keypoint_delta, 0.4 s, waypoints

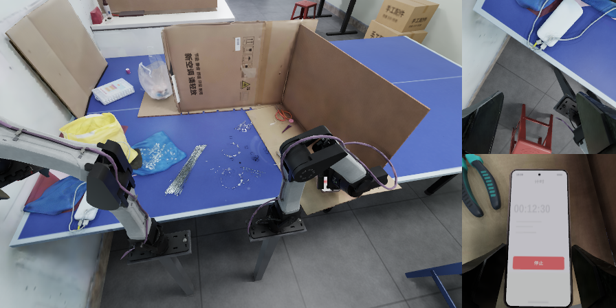R 386 722 516, -6 56 83, 100 -3 9, 76. L -526 463 315, -38 84 39, 71 -1 71, 87. Camera 793, 0 75 67, 100 0 0

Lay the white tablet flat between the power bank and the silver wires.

R479479504535484511451488506 L500500500500500501500500501
